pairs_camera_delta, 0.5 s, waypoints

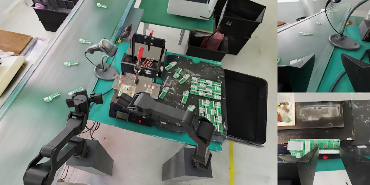R 21 92 897, 9 10 99, 96 26 -11, 36. L -296 -1 940, -14 -63 76, 99 -11 9, 50. Camera 942, 2 -50 -87

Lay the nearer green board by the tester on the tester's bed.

R: position x=-1 y=-2 z=+5 rotation rx=+0.1 ry=+0.1 rz=+0.4 grip=-8 | L: position x=+0 y=-1 z=-1 rotation rx=+0.0 ry=+0.2 rz=+0.1 grip=-1
